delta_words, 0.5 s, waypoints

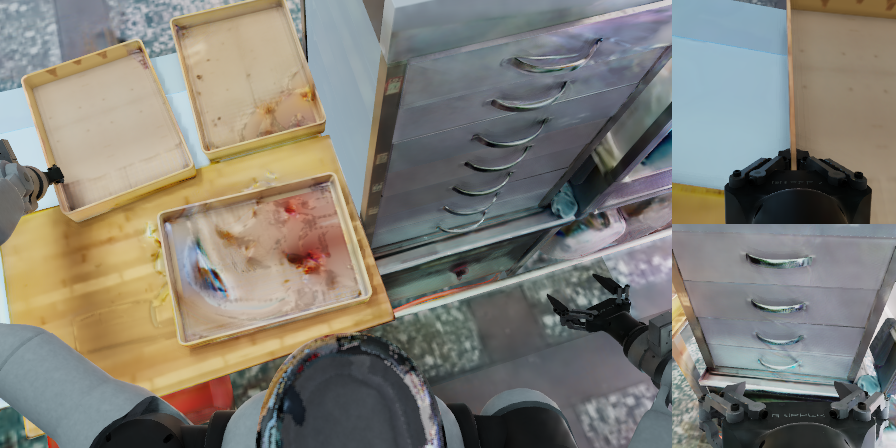R 465 1084 307, -33 59 73, 92 2 40, 102. L -621 1188 583, -12 86 50, 91 -10 40, 7. Camera 1232, 1 93 37, 100 -1 0

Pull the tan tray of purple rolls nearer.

L right 12 up 2 near 28 ccw 3 tipright 1 close 7
